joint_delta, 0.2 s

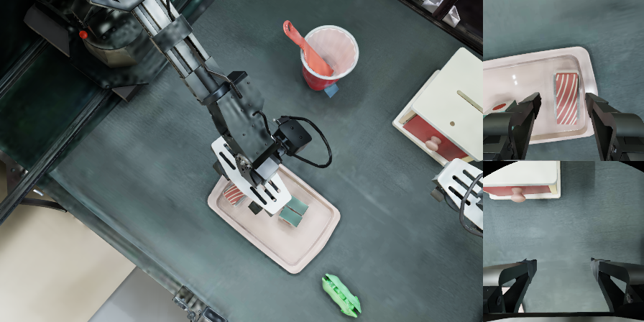R joints -12 -13 33 -8 67 88, 76 -196 143, 14 -1 -99, -10 -100 0, 64. L joints -11 14 21 -7 53 -86, -97 100 49, -10 -1 -99, 20 98 -3, 55. Camera -189 37 865, 16 11 -98, 61 -80 1

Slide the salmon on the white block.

R500500500500500500501 L505507503497501505501
